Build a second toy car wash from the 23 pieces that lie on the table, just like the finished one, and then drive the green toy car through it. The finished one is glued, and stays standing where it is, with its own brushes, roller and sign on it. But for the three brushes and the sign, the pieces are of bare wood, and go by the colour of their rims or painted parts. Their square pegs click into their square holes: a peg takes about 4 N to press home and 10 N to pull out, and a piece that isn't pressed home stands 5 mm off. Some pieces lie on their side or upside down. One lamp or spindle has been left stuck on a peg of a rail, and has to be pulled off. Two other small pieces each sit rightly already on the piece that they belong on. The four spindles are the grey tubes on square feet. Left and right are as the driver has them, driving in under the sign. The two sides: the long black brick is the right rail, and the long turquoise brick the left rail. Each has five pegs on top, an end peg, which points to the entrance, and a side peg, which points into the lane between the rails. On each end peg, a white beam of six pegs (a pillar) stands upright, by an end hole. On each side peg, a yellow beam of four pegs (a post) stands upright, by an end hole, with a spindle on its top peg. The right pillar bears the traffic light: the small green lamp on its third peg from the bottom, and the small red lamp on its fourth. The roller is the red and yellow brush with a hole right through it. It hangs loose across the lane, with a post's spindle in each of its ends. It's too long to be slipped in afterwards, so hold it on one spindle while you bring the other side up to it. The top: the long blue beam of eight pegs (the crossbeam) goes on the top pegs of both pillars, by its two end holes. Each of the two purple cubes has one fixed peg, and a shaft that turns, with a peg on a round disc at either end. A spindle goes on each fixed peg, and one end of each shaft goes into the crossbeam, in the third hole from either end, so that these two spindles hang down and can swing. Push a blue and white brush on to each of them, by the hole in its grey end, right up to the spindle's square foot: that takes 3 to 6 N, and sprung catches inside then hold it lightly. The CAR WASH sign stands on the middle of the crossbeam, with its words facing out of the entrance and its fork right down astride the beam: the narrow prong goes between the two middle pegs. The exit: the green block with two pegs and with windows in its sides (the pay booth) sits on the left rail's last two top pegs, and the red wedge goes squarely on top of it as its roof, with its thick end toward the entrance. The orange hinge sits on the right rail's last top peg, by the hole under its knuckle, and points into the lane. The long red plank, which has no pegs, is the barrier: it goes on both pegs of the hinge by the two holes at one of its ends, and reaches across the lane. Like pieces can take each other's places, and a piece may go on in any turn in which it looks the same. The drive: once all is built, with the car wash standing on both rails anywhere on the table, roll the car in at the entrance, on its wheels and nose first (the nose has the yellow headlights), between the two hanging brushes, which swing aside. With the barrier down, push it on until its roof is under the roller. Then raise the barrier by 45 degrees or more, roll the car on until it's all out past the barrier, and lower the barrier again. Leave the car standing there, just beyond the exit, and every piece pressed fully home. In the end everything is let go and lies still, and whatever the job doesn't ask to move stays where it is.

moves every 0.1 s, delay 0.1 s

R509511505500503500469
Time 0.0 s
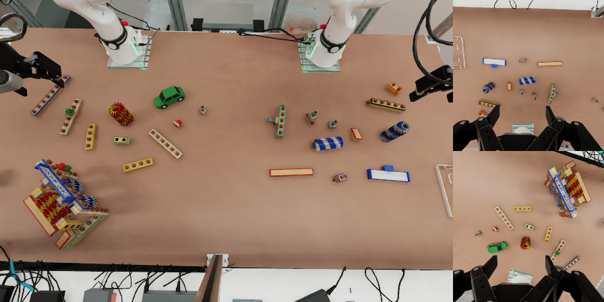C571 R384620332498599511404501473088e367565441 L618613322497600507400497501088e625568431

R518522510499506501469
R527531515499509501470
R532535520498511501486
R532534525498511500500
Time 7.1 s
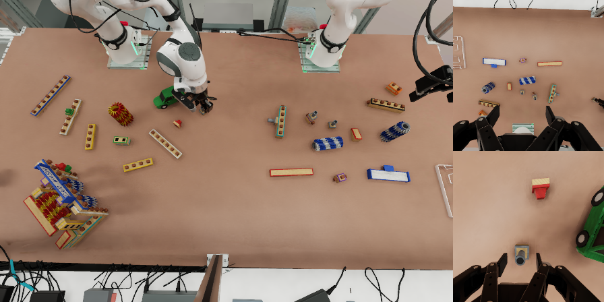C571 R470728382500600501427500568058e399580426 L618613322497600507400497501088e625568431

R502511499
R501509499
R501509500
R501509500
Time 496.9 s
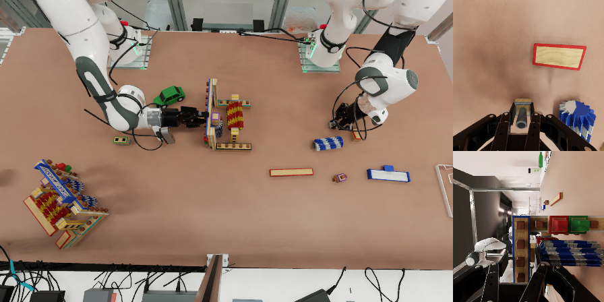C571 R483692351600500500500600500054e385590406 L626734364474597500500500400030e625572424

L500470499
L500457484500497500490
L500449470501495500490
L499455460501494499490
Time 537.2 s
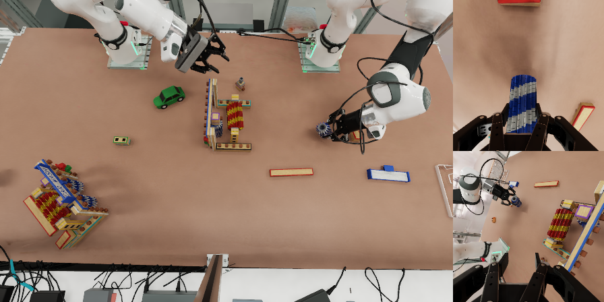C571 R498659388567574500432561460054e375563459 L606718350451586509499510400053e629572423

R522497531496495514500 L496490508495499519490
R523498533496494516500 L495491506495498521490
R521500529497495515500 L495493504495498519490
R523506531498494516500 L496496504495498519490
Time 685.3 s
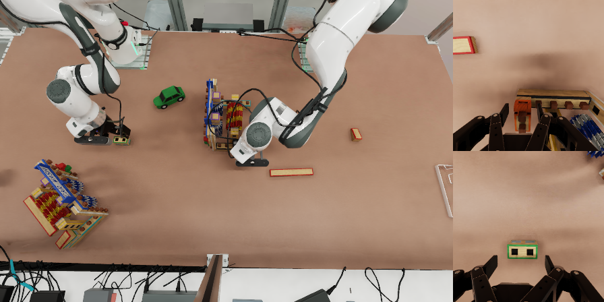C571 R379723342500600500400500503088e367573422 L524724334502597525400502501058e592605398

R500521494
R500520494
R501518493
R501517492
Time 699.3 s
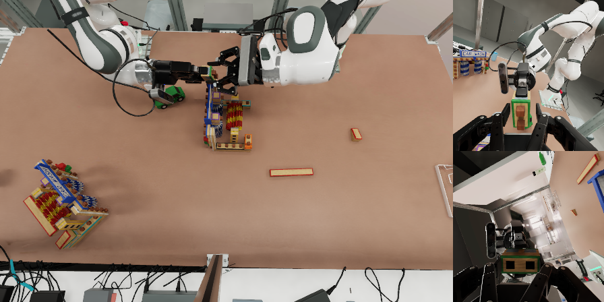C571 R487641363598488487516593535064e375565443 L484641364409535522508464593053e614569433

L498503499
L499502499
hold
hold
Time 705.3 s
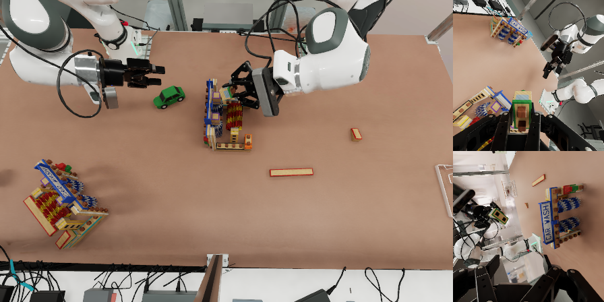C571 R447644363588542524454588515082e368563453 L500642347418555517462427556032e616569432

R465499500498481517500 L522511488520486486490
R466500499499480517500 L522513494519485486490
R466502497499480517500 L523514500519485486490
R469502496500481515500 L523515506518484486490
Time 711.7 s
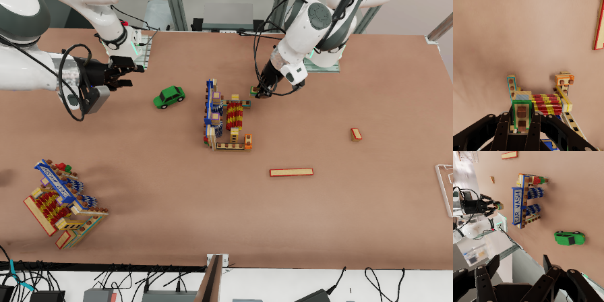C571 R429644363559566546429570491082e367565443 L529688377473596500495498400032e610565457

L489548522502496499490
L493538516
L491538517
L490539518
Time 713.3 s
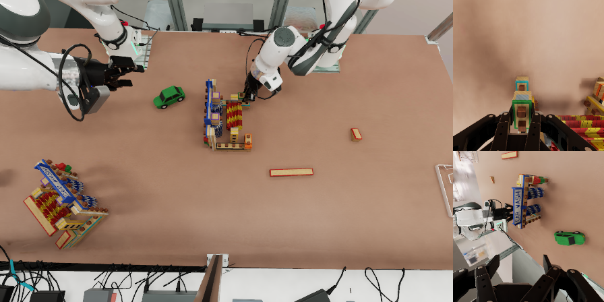C571 R429644363559566546429570491082e367565443 L519717389474597501498500400032e607572428

L503512504
L503509504
L503506503
L503503502
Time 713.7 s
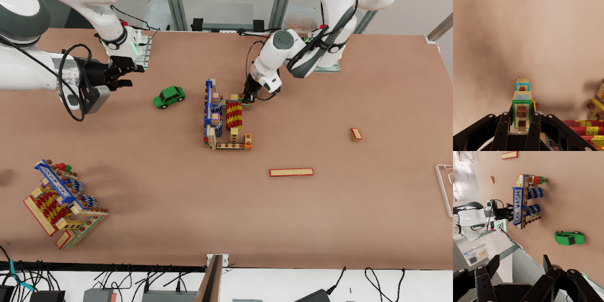C571 R429644363559566546429570491082e367565443 L519719390474597501498500400032e606573426

L503502502
L503502502
L503502502
L503502502
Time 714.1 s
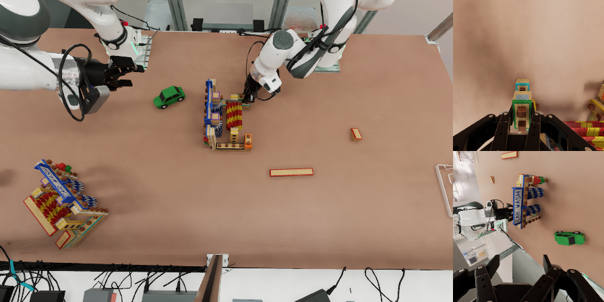C571 R429644363559566546429570491082e367565443 L519719390474597501498500400032e606573426

L503502502
L503501501
L503501500
hold
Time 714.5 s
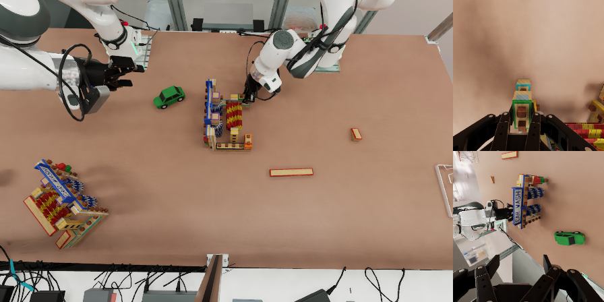C571 R429644363559566546429570491082e367565443 L520720390474597501498500400032e606573426

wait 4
L501502500
L502504501499499501490
L502505501
L501505502
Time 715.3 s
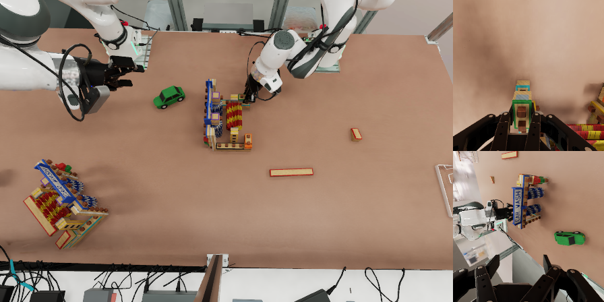C571 R429644363559566546429570491082e367565443 L521720390474596500499499400032e606573426

L499504503
L497503502
L497502501
L497502501
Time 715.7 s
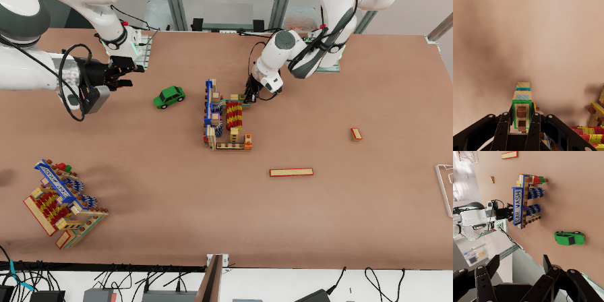C571 R429644363559566546429570491082e367565443 L521721390474596499499499400032e605574426

L497502501
L497502501
L497502501
L497502500
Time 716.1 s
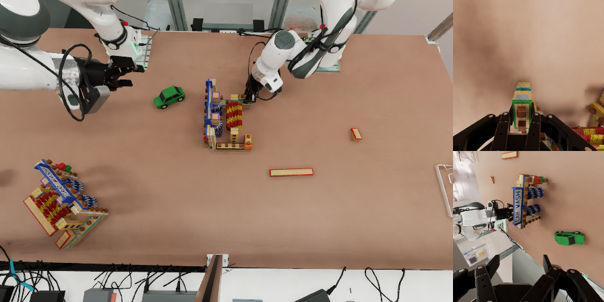C571 R429644363559566546429570491082e367565443 L521721391474596499499499400032e605574426

L497502499
L498501499
L497500498
L497500498
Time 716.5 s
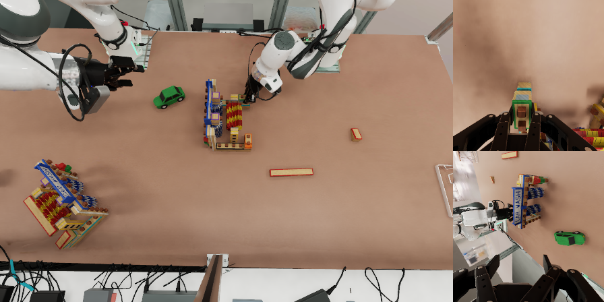C571 R429644363559566546429570491082e367565443 L521722391474596500499499400032e605574425

L497500498
L497500499
L498501499
L498501500
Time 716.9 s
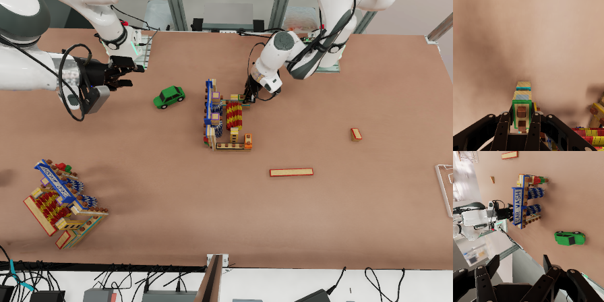C571 R429644363559566546429570491082e367565443 L520722391473596499499499400032e604574425

hold
hold
L500501500
hold
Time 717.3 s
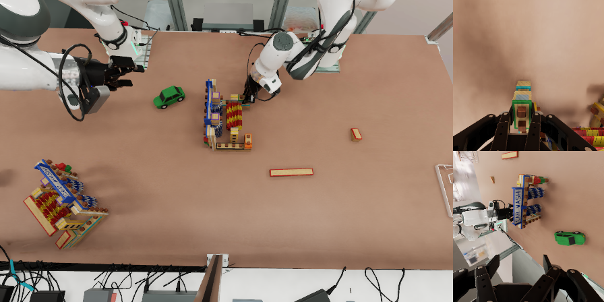C571 R429644363559566546429570491082e367565443 L520722391473596500499499400032e604575425

hold
L500501500
hold
L499501501
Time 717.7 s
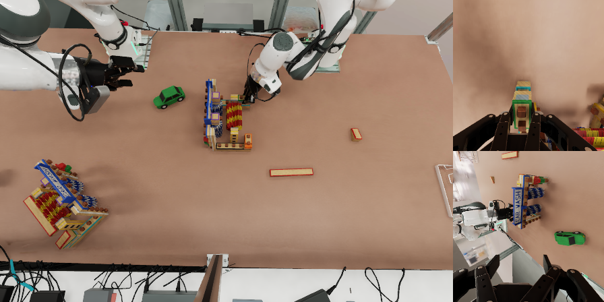C571 R429644363559566546429570491082e367565443 L520723391473596500499499400032e604575424

hold
L499501500
hold
hold
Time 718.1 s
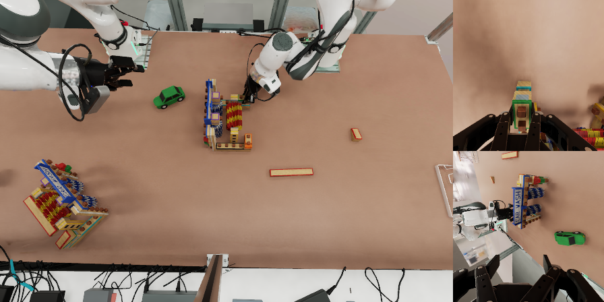C571 R429644363559566546429570491082e367565443 L520723391473596500499499400032e604575424

L499501500
hold
L499501500
hold
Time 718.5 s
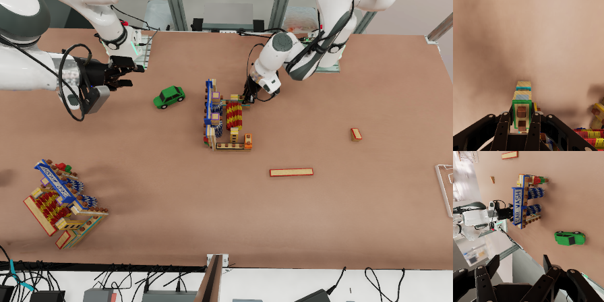C571 R429644363559566546429570491082e367565443 L519723391474596500499500400032e603575424

L499501500
hold
L499501500
L499501500
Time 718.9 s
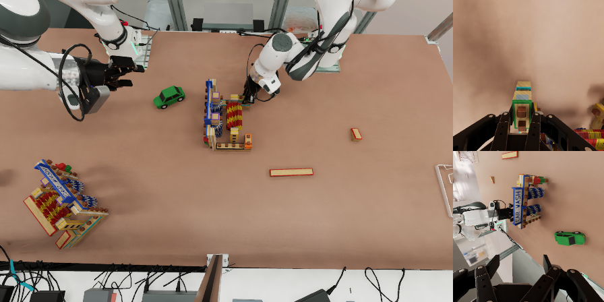C571 R429644363559566546429570491082e367565443 L519723391474596500499499400032e603575424

L499502500
L500503500
L500504500
L500504500
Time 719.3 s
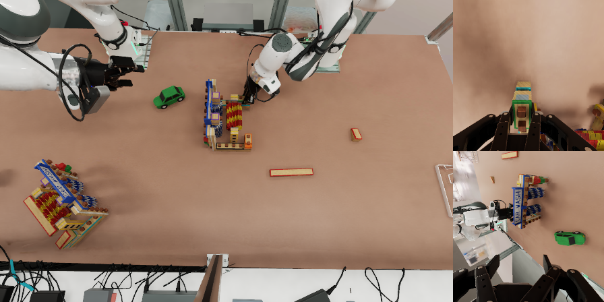C571 R429644363559566546429570491082e367565443 L519724391473596500499499400032e603575424

L500503500
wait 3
L502505502
L503510504502500499490
L505514506
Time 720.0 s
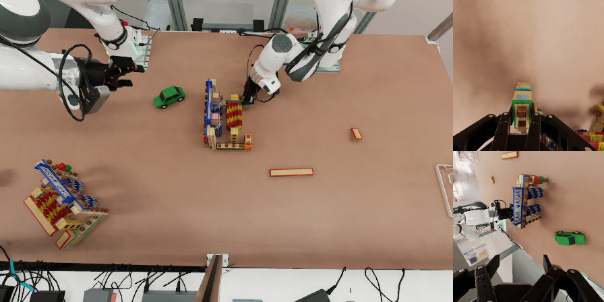C571 R429644363559566546429570491082e367565443 L519725391473596499499499400032e602576423

L507517508504501499490
L509521509504501498490
L511524511505501498490
L511522511505501498490
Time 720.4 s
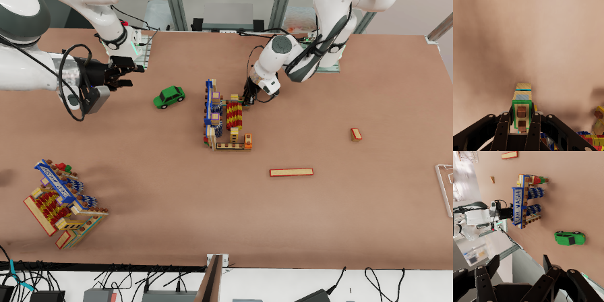C571 R429644363559566546429570491082e367565443 L520726391473596500499499400032e602576423

L510520511505501498490
L510520511505501498490
L510520511505501498490
L510520511505501498490
L510520511505501498490
L510520511505501498490
L510520511505501498490
L508515508504501498490
L505510505502501499490
L502505502501501500490
L500500499500500500490
L500500499
hold
L500500500500500500526
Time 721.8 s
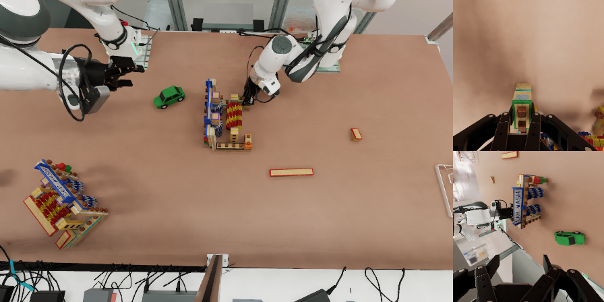C571 R429644363559566546429570491082e367565443 L520726391473596500499499400032e602576422

L500500500500500500526
L500500500500500500526
L500500500500500500519
L500500500500500500507
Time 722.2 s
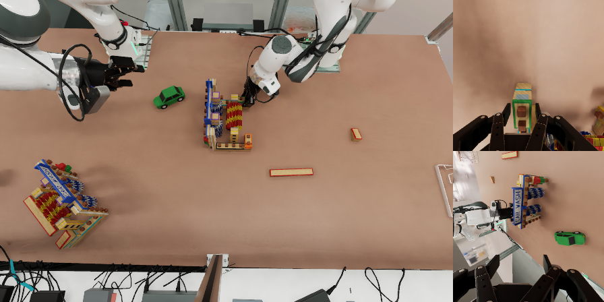C571 R429644363559566546429570491082e367565443 L519726391473596499499499400058e602577422

hold
hold
hold
hold
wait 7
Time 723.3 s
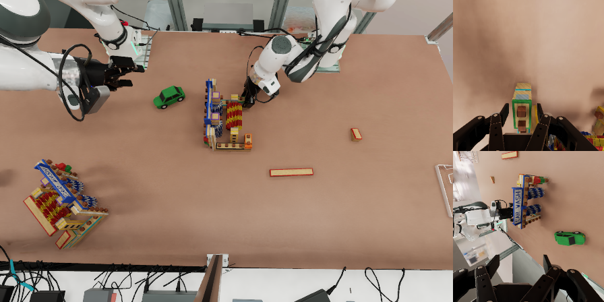C571 R429644363559566546429570491082e367565443 L519726391473596499500499400058e602576423

L505484500
L509468500
L525454495500501498500
L544446489499502494500
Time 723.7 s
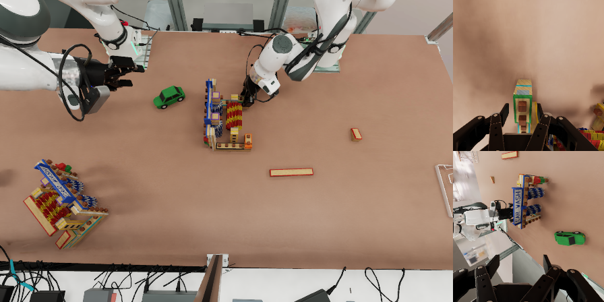C571 R429644363559566546429570491082e367565443 L517721391470595501500501400058e605574425

L559456480498502490530
L566471475496502488530
L564484473496501487529
L546492484497501490516
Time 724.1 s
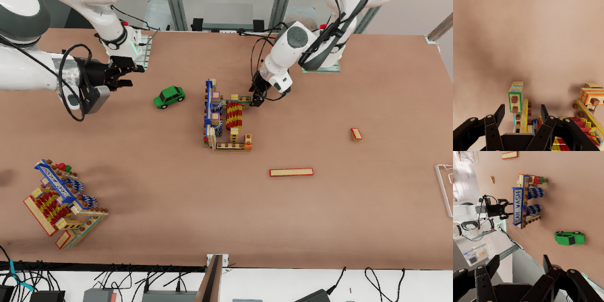C571 R429644363559566546429570491082e367565443 L530709382475597500499500400084e612568435

L542496485499501492500
L543498482500501492500
L550499477500500491500
L542498481500500492500
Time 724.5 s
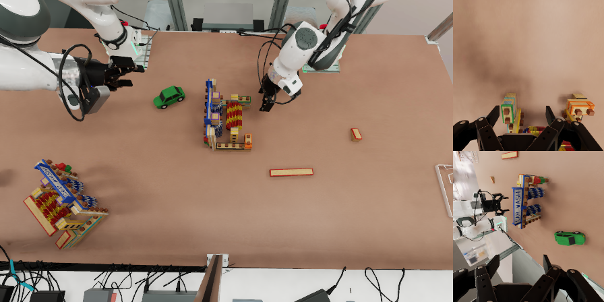C571 R429644363559566546429570491082e367565443 L539709377479598500499500400088e613567439

L544497481499501492500
L546496481499502491500
L552495478499502490500
L545495482499502490500
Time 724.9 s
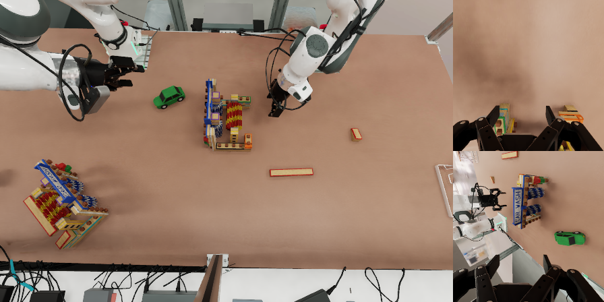C571 R429644363559566546429570491082e367565443 L549709371482598500500500400088e614567439

L547495482499502490500
L549495483499503490500
L555495481499503490500
L546495485499503491500
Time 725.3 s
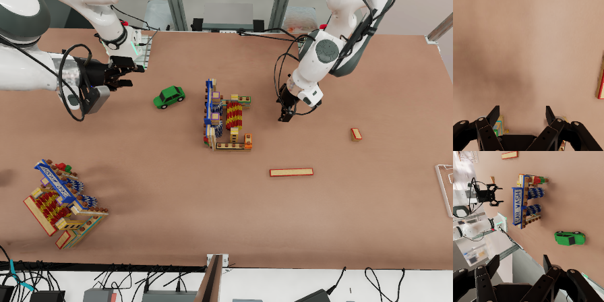C571 R429644363559566546429570491082e367565443 L559709366487599500500500400088e616566439

L549495486499502490500
L551495487499502490500
L557495485500502489500
L548495489500502490500
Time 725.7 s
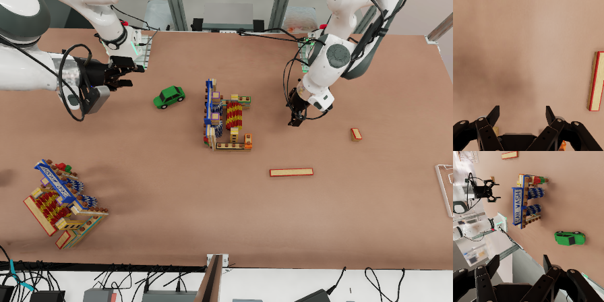C571 R429644363559566546429570491082e367565443 L569710361491600499500499400088e617566439

L550495490500502490500
L551494490500502490500
L558494489500502489500
L549494492500502490500
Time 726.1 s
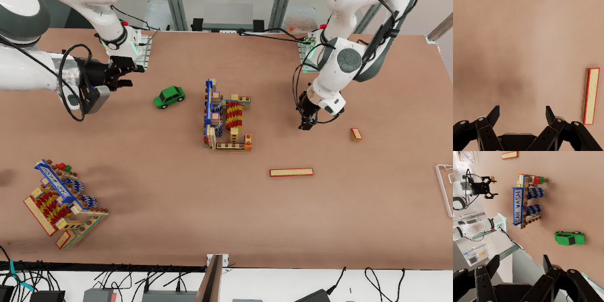C571 R429644363559566546429570491082e367565443 L580710357495600499500499400088e619566439

L551494493500502490500
L553494494500502490500
L559493493501502489500
L551493496501502491500
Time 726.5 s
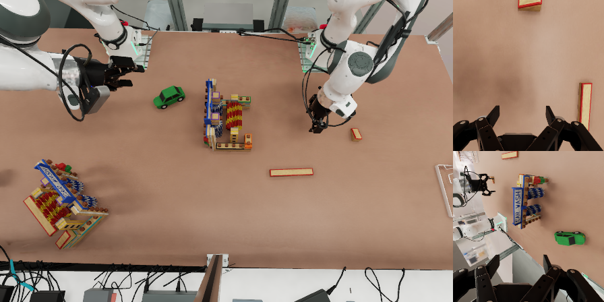C571 R429644363559566546429570491082e367565443 L591710354500600499500499400088e620566439

L552493497501502490500
L554493497500502490500
L560493497500502489500
L550493500501502490500
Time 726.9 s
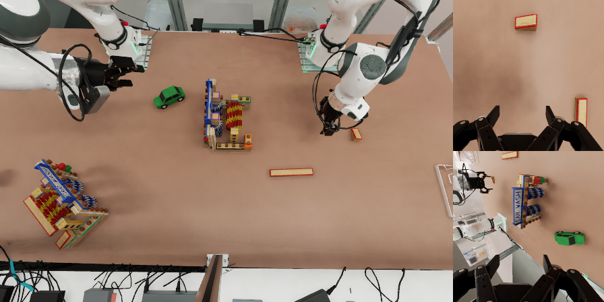C571 R429644363559566546429570491082e367565443 L603710351504600499499499400088e622566439

L553494502501502490500
L555494503501502490500
L561494503501502489500
L551494504501502490500
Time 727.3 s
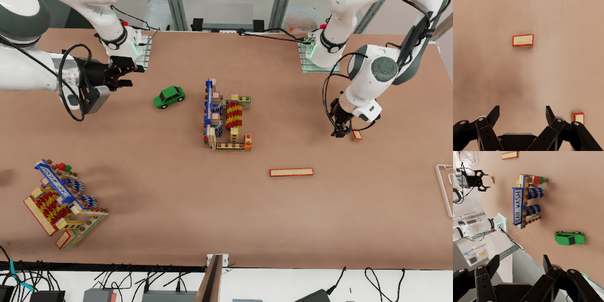C571 R429644363559566546429570491082e367565443 L615710350508600498499498400088e624566438

L552497507501502490500
L553500509501502490500
L558504510502502490500
L548503510502501491500
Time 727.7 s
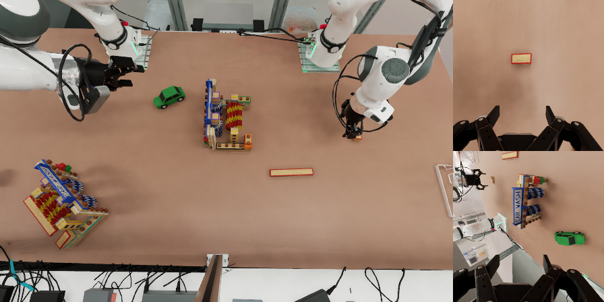C571 R429644363559566546429570491082e367565443 L627710349514599498498499400088e626566438

L546510511501501492500
L544516511501501492500
L544521510501501492500
L535520508500500494500
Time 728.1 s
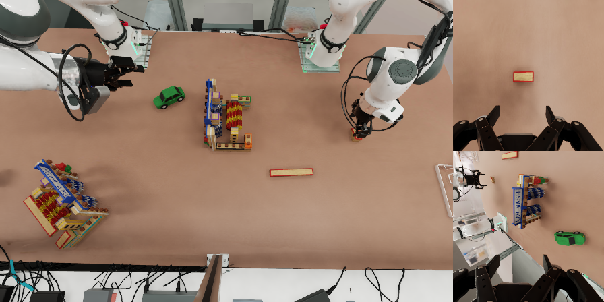C571 R429644363559566546429570491082e367565443 L639712351520598499497500400088e629566437

L529521505500499495500
L524520503500499495500
L521518501500499495500
L519515499500500496500
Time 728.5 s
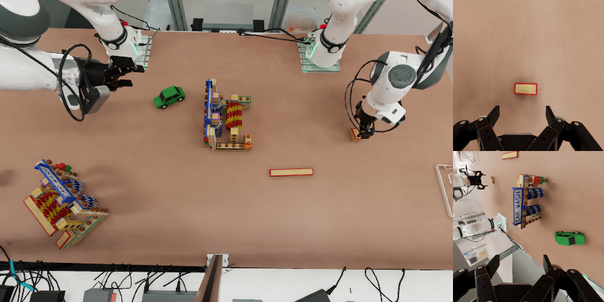C571 R429644363559566546429570491082e367565443 L645719353523597500497501400088e633568433

L517511497499500496500
L515510497499500497500
L513510497499499497500
L511510498499499497500
